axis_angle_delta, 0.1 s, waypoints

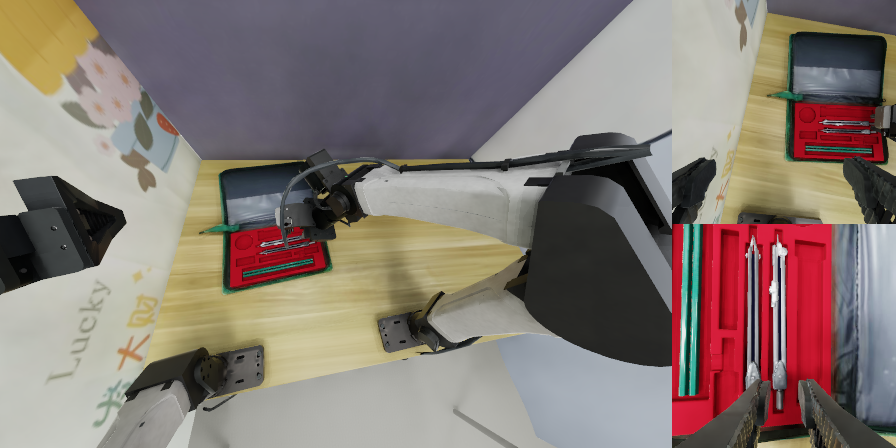R 275 14 60, 12 46 -88, 99 4 16, 18. L 176 247 334, 61 6 -79, 10 -100 0, 81. Camera 53 13 518, 44 -17 -88, -18 -98 9

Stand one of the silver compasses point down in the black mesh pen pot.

right position: 0.3 0.7 -1.3; rotation: -0.77 0.57 -0.29 0.9; gripper: 1.9
left position: 0.1 0.0 0.0; rotation: 0.61 0.58 0.54 0.6
